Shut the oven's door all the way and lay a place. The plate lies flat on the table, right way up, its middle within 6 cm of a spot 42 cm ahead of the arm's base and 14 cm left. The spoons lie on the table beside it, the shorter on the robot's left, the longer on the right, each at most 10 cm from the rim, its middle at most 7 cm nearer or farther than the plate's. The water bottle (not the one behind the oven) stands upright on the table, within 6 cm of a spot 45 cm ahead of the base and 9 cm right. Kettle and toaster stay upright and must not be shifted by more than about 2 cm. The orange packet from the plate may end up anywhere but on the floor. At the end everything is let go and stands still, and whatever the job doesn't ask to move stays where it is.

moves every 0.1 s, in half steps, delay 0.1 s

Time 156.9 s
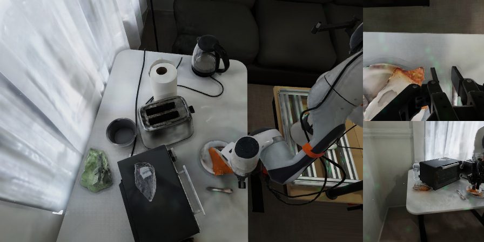C563 R566753311519598498492500400024e633609353

R510500613502498507500
R509498610502496509500
R507498608500496508500
R510500607500492508500
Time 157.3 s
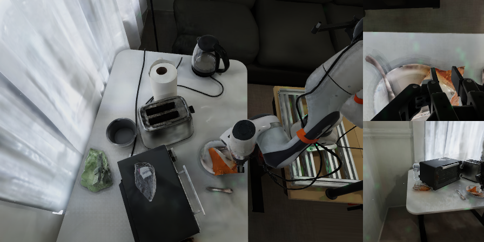C563 R567754326520598499492501400024e635607357

R509502604500486508500
R509504596500484508500
R507502566502486509500
R506504545502476507500
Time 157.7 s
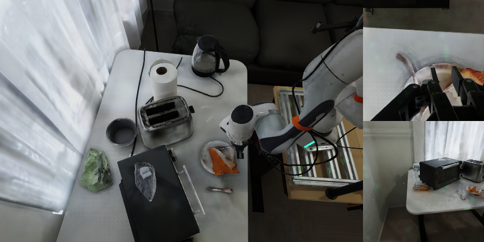C563 R568755340521598499496500400024e636607361

R504506532503464505500
R503510528501454502500
R502514532502448501500
R501518534502446499500
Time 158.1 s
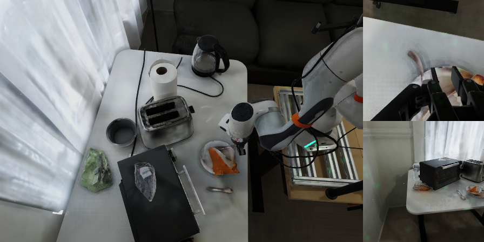C563 R569756344521598502512500401024e636607362

R502522536505446497500
R501522535505448497500
R497520532505452497500
R494516529505460497500
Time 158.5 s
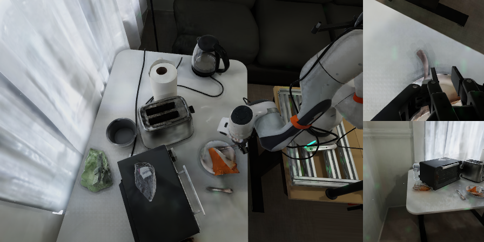C563 R570758347522597508537499407024e634607361

R493514527504462499500
R491514526504462499500
R492510523504472501500
R490510520504476501500
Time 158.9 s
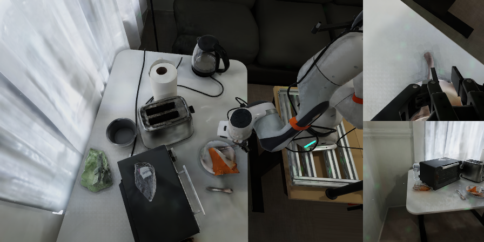C563 R571760350523597513553499415024e633608360

R489508518504478501500
R489506516503484503500
R488506513503490503500
R489504511503492503500
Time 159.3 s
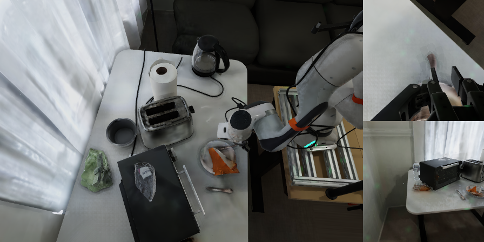C563 R571761351523596515559498420024e632608360

R489502511501494504500
R490502512503494505500
R491502510
R493502504
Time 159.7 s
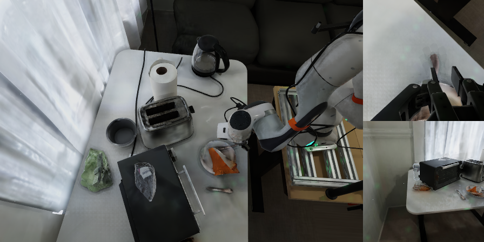C563 R570761352522596516561499421024e631608360

R496502501
hold
hold
R504502499
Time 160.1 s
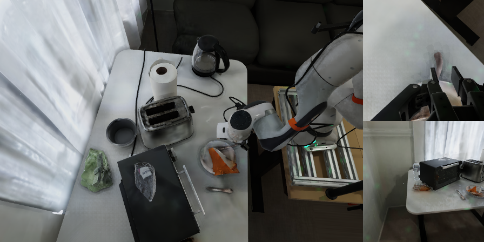C563 R569761353521596517562500422024e631608360

R504502499
R504502499
hold
hold
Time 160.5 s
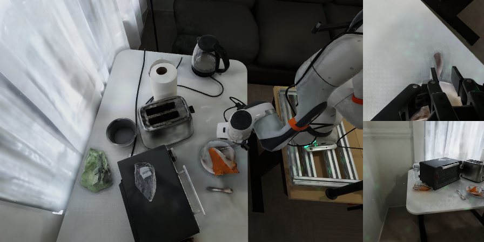C563 R569761353520596517562500422024e631608360

hold
hold
hold
R504514501
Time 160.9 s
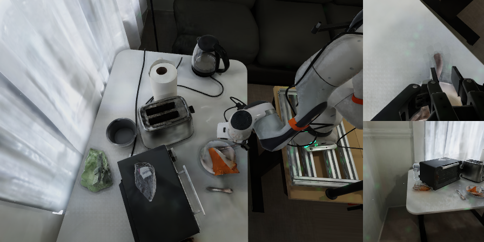C563 R569762353520596517562501421024e631608360

R507528504
R509542507
R509550507
R505552505
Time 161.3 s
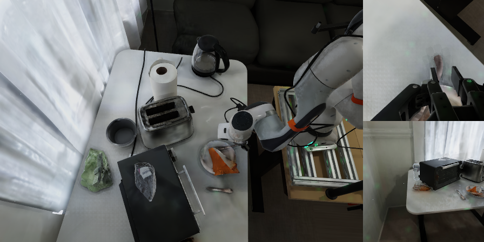C563 R570765353520597517562501422024e629609359

R501550504
R499546502
R498542499
R496530499
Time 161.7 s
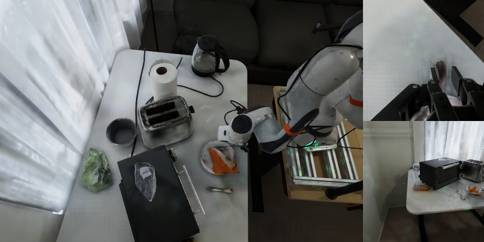C563 R571771354520597517563501422024e624611356

R495518496
R493510496
R491504493
R491502493497504497476
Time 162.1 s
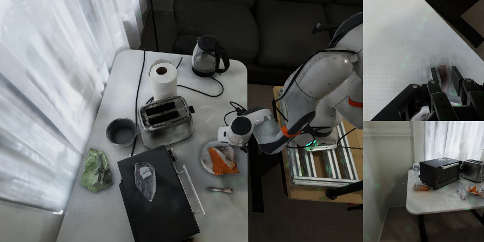C563 R572774354520596518563502422024e621613355

R491502493497504497476
R493502494497502497479
R499502498499500498488
R502502499499498498493
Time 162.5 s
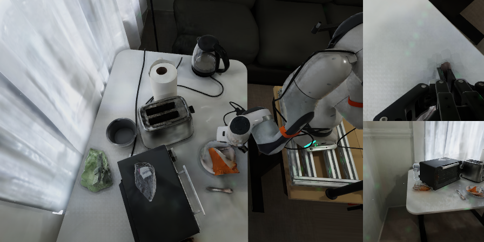C563 R570774354520597517561501421007e621613355

R504502499499498496493
R504502499499498496493
R504502499
R504502499
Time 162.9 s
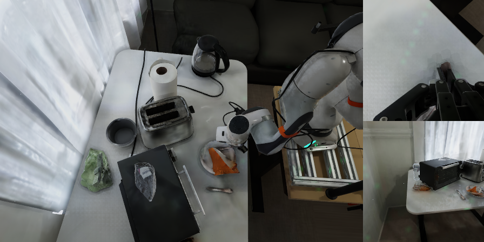C563 R570774354520597516561500421007e620613355

R504502501
R504500501
R513490504
R523480506
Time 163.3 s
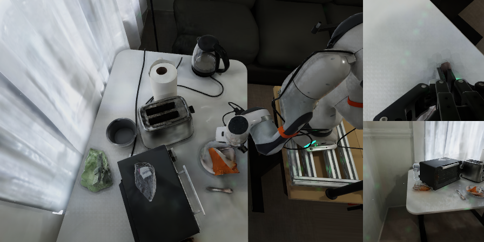C563 R570774354521596516562500421007e620613355

R528464512
R531448517
R526438520
R519432522
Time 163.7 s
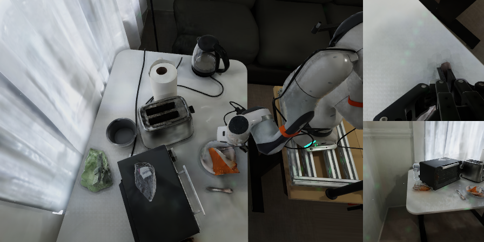C563 R573773354524596517561499421007e622612356

R511442520500498506493
R510456517500498508493
R508470515500500506493
R506478514500500506493
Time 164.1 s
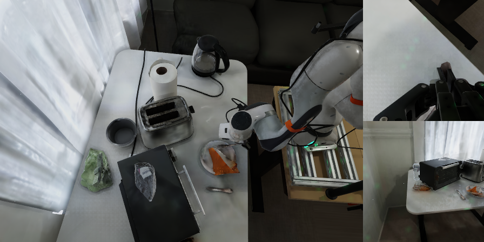C563 R574767355523596516562498421007e627610359

R505482514
R503482513
R501482511
R501486504
